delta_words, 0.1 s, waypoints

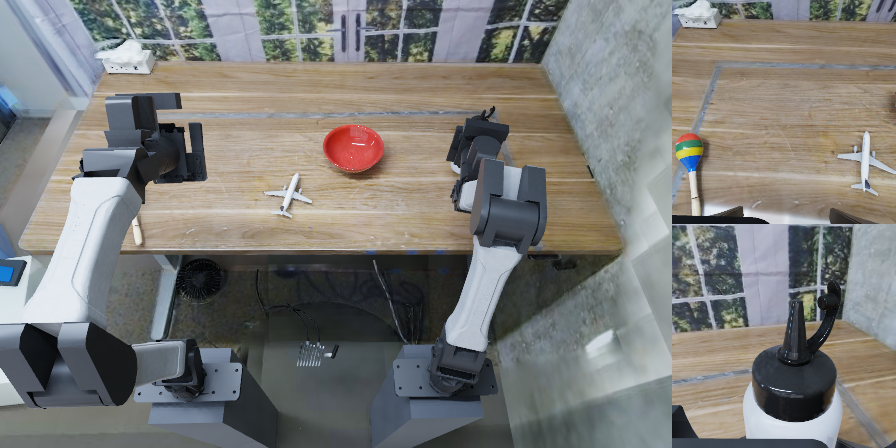R 352 744 724, 24 13 96, 97 -1 -24, 58. L -287 589 501, -3 64 77, 100 -1 4, 73. Camera 835, 1 84 54, 100 -1 0

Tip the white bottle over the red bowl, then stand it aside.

R right 2 down 16 near 3 tipnear 1 ccw 1 close 40 L right 0 tipaway 0
